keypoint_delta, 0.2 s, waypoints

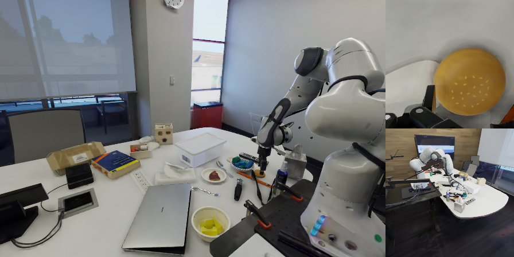R 431 622 981, 0 100 0, -24 0 -97, 88. Camera 657, 1 35 94, 100 -3 0

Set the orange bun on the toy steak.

R498521505504494516502504507
